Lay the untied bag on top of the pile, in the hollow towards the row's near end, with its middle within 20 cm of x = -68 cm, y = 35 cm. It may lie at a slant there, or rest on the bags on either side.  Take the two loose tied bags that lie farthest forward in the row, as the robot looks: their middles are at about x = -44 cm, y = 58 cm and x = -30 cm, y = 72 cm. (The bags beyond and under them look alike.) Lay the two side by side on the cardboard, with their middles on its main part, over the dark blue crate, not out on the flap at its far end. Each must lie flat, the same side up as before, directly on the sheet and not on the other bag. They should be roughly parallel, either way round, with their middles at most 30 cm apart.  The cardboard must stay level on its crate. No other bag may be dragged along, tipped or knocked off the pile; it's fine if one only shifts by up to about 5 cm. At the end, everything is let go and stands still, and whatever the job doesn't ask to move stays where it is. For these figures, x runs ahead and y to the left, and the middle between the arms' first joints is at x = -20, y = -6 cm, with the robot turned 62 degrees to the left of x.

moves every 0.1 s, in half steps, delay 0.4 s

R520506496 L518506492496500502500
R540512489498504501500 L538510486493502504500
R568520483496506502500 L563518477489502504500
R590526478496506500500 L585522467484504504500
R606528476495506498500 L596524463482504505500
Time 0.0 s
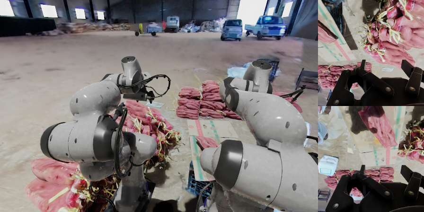C527 R610607444514587548404500527089e552565304 L476611484515587547404502529088e445567336

R585520485496504497500 L575516470486502503500
R586518487495502498500 L576514472485502502493
R593516485494502497500 L579514470483502502493
R605518483494504497500 L590514464481502503494
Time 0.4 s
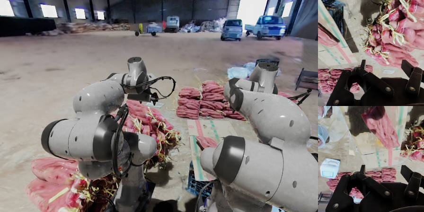C527 R619611441513588546405498531089e553564305 L484614480513590542405499531088e445566337

R591512486495504496500 L576508472483502502500
R594514485494504497500 L580508472483502502500
R599516484494504497500 L584510470481502503500
R610518480494504497500 L593512465480502504500
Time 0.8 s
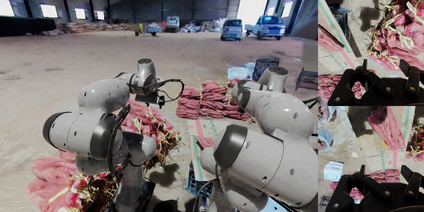C527 R630615437513589544406497534089e554560310 L496618476511593536406498533081e445563341

R593514483494502497500 L578508471482500505500
R596516484494502497500 L582508471482500505494
R600518482494504497500 L586510469481502503494
R609520479494504497500 L594512464480502504495
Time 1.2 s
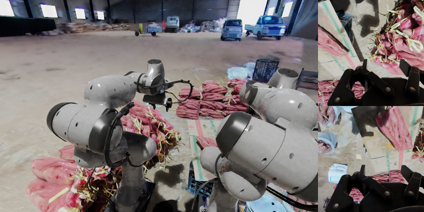C527 R640618435514590542407497537089e556556314 L505621473509595531406498534081e446559345

R595516482494504497500 L579508470481502503500
R597516481494504497500 L581510469481502503500
R601518481494504497500 L586510466481502503500
R611520478494504497500 L596512463480502504500
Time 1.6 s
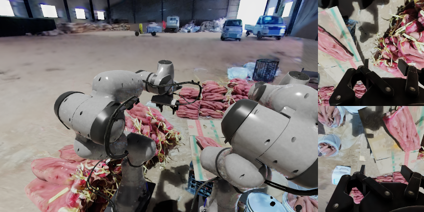C527 R650621432514590540408497539089e560552319 L515624469507597525407497536075e448554350

R593516483494502497500 L580508467482500505500
R594518485494502497500 L583510468482500505494
R596518488494502497500 L586510466481500506494
R605520488495502498500 L595514461478502505495
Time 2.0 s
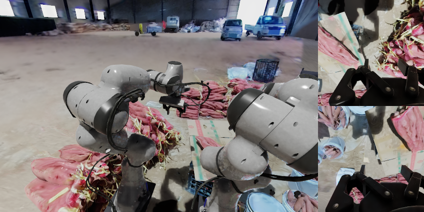C527 R663625428515592537410497543089e565547326 L527627464504598518408497538075e452549358

R587514493 L580508467482502505500
R590516494496502500500 L585510467482502505500
R595516493495502498500 L588510465481500506500
R604518490496504497500 L599512459478500505500
